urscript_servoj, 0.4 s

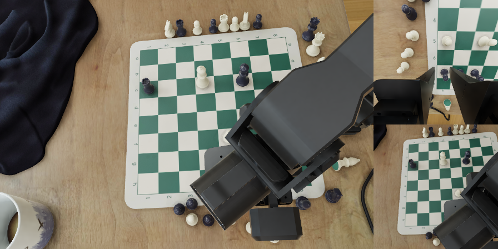R joints 37 74 43 -59 0 36, 150 114 63, 0 0 -100, 2 -100 0, 24. Camera 221 204 563, 9 -35 -93, -99 1 -10
servoj([0.6415, 1.2971, 0.7583, -1.0341, -0.0019, 0.6227])
rq_move(182)

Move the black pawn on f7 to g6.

servoj([0.2659, 1.0405, 0.5854, -1.1201, 0.0071, 0.2408])
